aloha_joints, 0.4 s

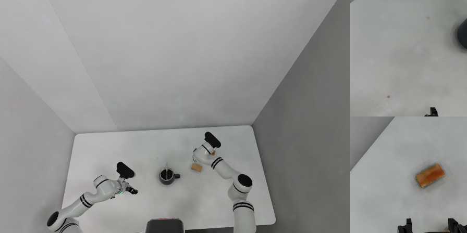R joints 62 99 53 47 54 -67 -92, 464 -167 75, 23 -4 -97, -74 -65 -15, 61. L joints -23 -87 -68 -115 -51 93 166, 278 210 110, 13 -9 -99, -58 -82 0, 54. Camera 52 -28 1303, 49 1 -87, 1 -100 0
[-0.404, -1.515, -1.193, -2.012, -0.896, 1.623, 2.902, 0.87, 1.090, 1.730, 0.925, 0.826, 0.937, -1.177, -1.607, 0.99]

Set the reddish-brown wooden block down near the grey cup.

[-0.402, -1.516, -1.194, -2.016, -0.895, 1.612, 2.903, 0.89, 1.007, 1.722, 0.764, 0.966, 0.736, -1.095, -1.618, 1.00]
